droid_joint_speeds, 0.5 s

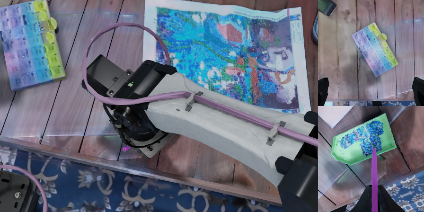R joints 65 115 82 -57 0 96, 156 26 66, 0 0 -100, -52 -85 0, 6. L joints 13 75 91 -80 6 10, 276 353 317, 45 -1 -89, 1 -100 2, 90. Camera -5 5 717, 34 0 -94, 21 -97 8

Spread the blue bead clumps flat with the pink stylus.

[0.01, 0.00, 0.00, 0.00, 0.01, 0.01, 1.00, 0.00, 0.00, 0.00, 0.00, 0.00, 0.00, 0.00]
